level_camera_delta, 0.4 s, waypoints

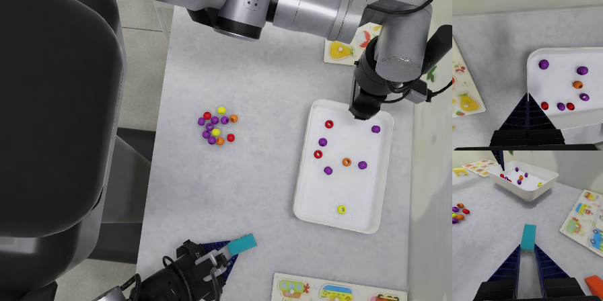R 10 885 -58, 69 58 44, 54 0 -84, 30. L 281 871 250, 5 99 -14, -20 -13 -97, 2. Camera 923, 0 98 17, 100 0 0

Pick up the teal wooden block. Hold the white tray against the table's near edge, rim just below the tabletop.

R500495501500500500470 L502494500500500500498
